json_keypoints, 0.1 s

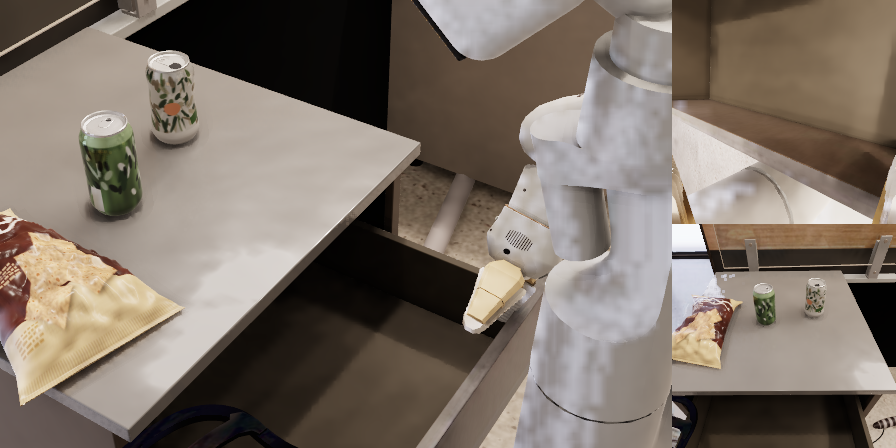R 174 -116 -110, 16 61 -78, 5 -79 -61, 161. Camera -108 744 777, 38 -68 -63, -87 -49 0
{"arm": {"points": [155.0, -188.7, -16.4, 169.6, -44.3, -55.2, 179.4, -187.9, -164.7]}}

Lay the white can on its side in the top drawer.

{"arm": {"points": [161.9, -195.8, 28.8, 176.5, -51.5, -9.0, 200.9, -194.1, -116.0]}}
